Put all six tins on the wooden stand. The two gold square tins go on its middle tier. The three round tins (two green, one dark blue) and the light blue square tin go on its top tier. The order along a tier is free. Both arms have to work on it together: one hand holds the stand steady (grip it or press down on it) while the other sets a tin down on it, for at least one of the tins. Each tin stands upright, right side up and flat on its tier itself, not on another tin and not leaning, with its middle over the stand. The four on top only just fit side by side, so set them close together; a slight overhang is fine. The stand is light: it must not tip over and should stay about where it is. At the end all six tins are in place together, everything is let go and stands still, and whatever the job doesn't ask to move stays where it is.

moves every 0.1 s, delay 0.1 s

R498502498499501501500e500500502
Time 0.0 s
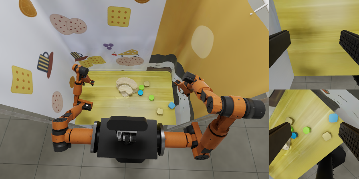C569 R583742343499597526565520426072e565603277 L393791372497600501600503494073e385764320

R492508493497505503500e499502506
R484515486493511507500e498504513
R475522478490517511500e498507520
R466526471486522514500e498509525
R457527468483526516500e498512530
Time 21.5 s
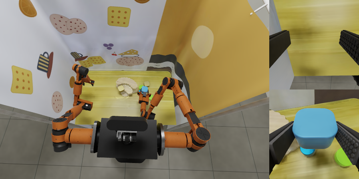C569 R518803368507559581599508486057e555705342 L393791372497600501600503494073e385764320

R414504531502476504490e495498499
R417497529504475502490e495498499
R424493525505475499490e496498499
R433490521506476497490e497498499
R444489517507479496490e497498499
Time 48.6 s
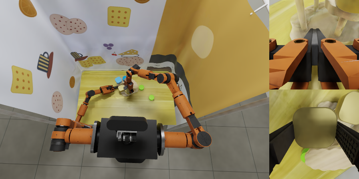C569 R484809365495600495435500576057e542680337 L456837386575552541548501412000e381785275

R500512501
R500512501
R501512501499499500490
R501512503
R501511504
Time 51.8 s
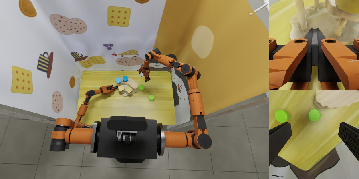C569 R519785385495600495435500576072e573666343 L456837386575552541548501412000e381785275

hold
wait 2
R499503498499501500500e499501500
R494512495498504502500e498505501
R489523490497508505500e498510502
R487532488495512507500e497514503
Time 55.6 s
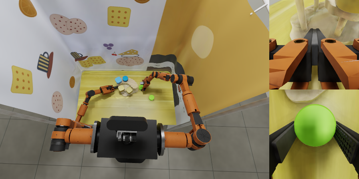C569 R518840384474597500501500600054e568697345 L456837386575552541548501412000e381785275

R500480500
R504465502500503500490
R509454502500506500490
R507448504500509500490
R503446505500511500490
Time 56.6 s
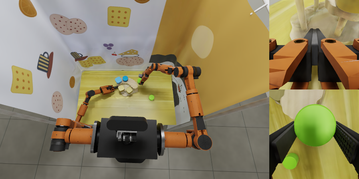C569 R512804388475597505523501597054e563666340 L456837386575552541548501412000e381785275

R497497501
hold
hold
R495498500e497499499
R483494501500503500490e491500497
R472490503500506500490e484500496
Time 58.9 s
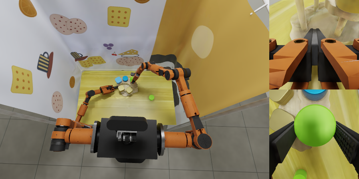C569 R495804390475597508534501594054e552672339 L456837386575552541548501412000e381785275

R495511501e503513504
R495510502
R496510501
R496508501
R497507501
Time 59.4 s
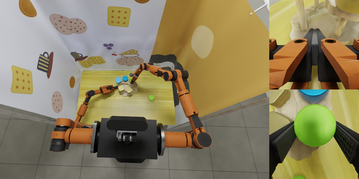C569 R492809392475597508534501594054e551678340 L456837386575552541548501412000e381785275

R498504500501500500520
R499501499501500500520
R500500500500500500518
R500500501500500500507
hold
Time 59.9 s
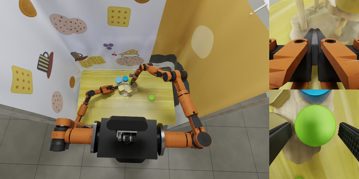C569 R492811392475597509534500594071e551679340 L456837386575552541548501412000e381785275

hold
hold
R504492499
R508484497
R512474497
R515469496e520469500
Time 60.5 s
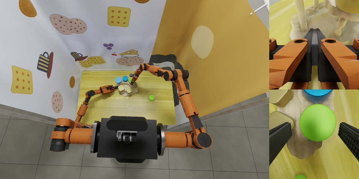C569 R493807390476597508534501594071e552674340 L456837386575552541548501412000e381785275

R515474496e520474500
R513481495
R507490497
R501497500
hold
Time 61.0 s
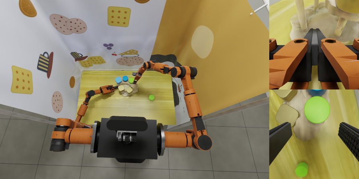C569 R499797388476597509534500594071e559664339 L456837386575552541548501412000e381785275

hold
R505505498499502499500e500500500
R518517490498508498500e502502501
R534532479497515496500e505503502
R549542470496520495500e507505503
R560546462495522494500e509507504
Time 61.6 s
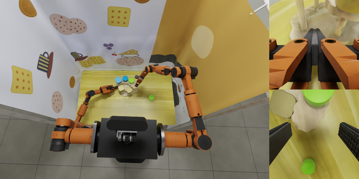C569 R508806381481598509548502587071e560665339 L456837386575552541548501412000e381785275

R566544456495525494500e509507504
R565537455496524494500e509507504
R559528458497522494500e508506503
R546519465497517496500e507505502
R527510478498510498500e504503502
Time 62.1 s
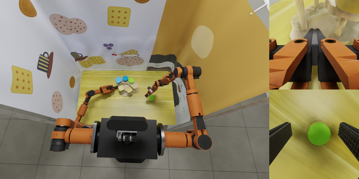C569 R539825358494600506580501559071e564668341 L456837386575552541548501412000e381785275

R511504492500505499500e501501500
R502501499
hold
hold
hold
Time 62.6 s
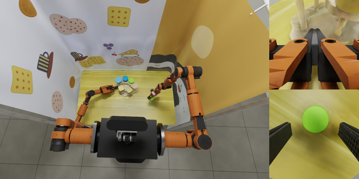C569 R544827354496600506584500554071e565669341 L456837386575552541548501412000e381785275

R500505500
R499510502
R499513502499500499500
R499513502
R499513501
R500513501
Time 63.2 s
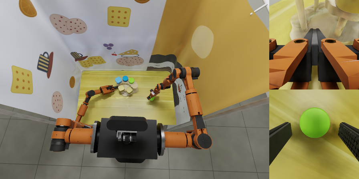C569 R544832355497600505584500554071e564674342 L456837386575552541548501412000e381785275

R500513501
R499513501
R499512500
R499511500
R500506500500500500460
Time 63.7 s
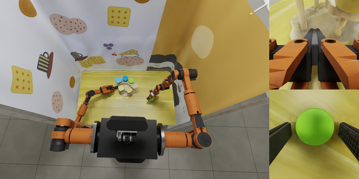C569 R544839356497600505584500554071e563680343 L456837386575552541548501412000e381785275

R500502500500500500460
R500500500500500500460
R500500500500500500460
R500500500500500500460
R500500500500500500460
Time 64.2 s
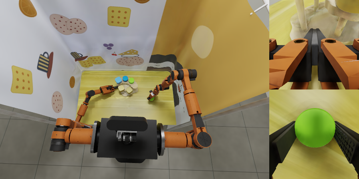C569 R544840356497600505584500554054e563680343 L456837386575552541548501412000e381785275

R500490500
R499481501
R490469505
R482460508500499500490
R471460513500498500490
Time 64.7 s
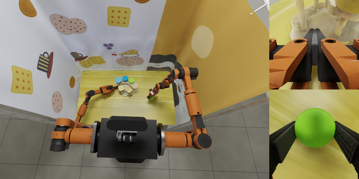C569 R541831357497600505584500554054e561673341 L456837386575552541548501412000e381785275

R464465516501497500490
R460467517501497501490
R460467516500497500490
R461467517500497500490
R460467516500497500490e486488490
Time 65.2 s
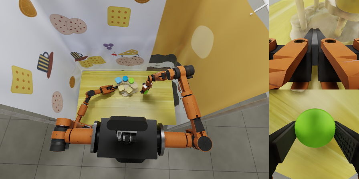C569 R523812365496600504581500558054e550661335 L456837386575552541548501412000e381785275

R463468515500497500490e490492492
R466471514500496500490
R473478511
R480484508
R490491504
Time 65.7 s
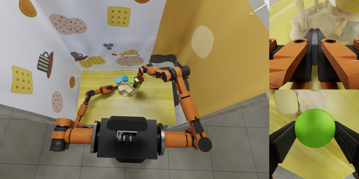C569 R506798373496600504579501561054e544657331 L456837386575552542548501412000e381785275

R497497501e503500502
Re504500503
hold
hold
hold
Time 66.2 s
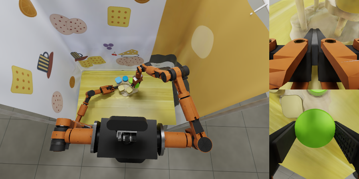C569 R503796374496600504579501561054e543657330 L456837386575552542548501412000e381785275

R501506501
R502511501
R501513502501500500490
R498512504
R497511504e505514508
R496511504e507515509
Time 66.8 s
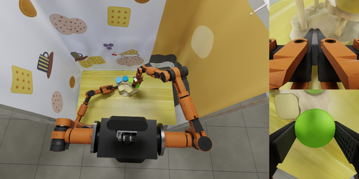C569 R504802375496600505579500561054e543661332 L456837386575552542548501412000e381785275

R496512504
R497512504
R496512504
R496512504
R497510503
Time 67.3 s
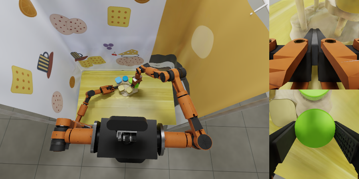C569 R502808378496600505579500561054e544668335 L456837386575552542548501412000e381785275

R498508502e506511506
R499504501500500500520e507507505
R499501499500500500520
R500500500500500500519
R500500500500500500507
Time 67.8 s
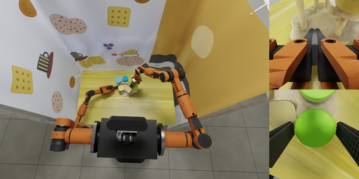C569 R501810378496600505579500561068e545672336 L456837386575552542548501412000e381785275

hold
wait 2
R503490496
R506480493
R511468487
R515460481
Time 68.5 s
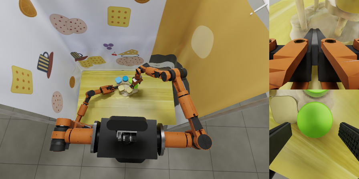C569 R503805375496600505579500561072e546665335 L456837386575552542548501412000e381785275

R517459477
R518463475e521456487
R514472480e519468491
R510479486
R505489493
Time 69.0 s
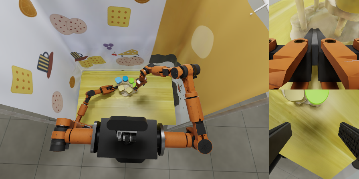C569 R511788363496600505579500561072e554646329 L456837386575552542548501412000e381785275

R502496499
hold
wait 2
L497494498
L494488496
L491491494
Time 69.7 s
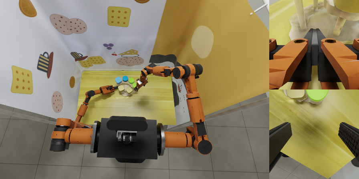C569 R511786362496600505579500561072e555643328 L456836385575552541548500412000e381785275

L490493494
L487486492499500500540
L483478490499500499540
L489467494500500500540
L496459497500500500540
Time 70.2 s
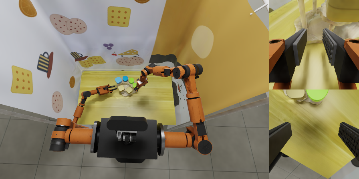C569 R511786362496600505579500561072e555643328 L449828381575553540548499412032e376784271

L499464500501500500533
L499474500500500501522
L500487500500500501508
hold
hold
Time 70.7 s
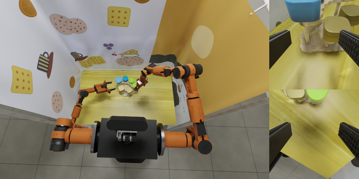C569 R511786362496600505579500561072e555643328 L448813381575553541548500412071e374784272

hold
hold
hold
hold
hold
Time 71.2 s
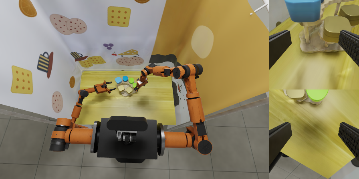C569 R511786362496600505579500561072e555643328 L448813381575553541548500412071e374784272

hold
hold
hold
hold
hold
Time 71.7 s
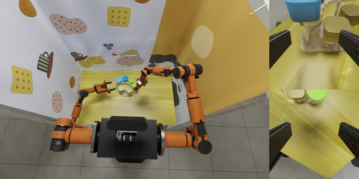C569 R511786362496600505579500561072e555643328 L448813381575553541548500412071e374784272

hold
hold
hold
hold
hold
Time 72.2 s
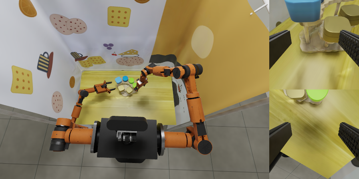C569 R511786362496600505579500561072e555643328 L448813381575553541548500412071e374784272

done
